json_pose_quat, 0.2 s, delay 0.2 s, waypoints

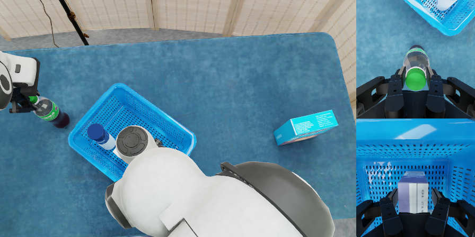R 399 67 64, 1 -1 -100, -78 62 -1, 57. L 566 382 222, 0 0 -100, -100 -1 0, 34. Camera 263 -25 974, 29 -1 -96, -3 -100 0
{"right": {"position": [0.399, 0.067, 0.064], "rotation": [0.003, -0.434, 0.901, -0.004], "gripper": 0.057}, "left": {"position": [0.566, 0.382, 0.222], "rotation": [0.001, 0.710, -0.704, 0.000], "gripper": 0.034}}

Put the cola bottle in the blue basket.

{"right": {"position": [0.398, 0.065, 0.087], "rotation": [-0.002, -0.432, 0.902, 0.001], "gripper": 0.067}, "left": {"position": [0.574, 0.362, 0.328], "rotation": [0.000, 0.665, -0.747, -0.001], "gripper": 0.000}}
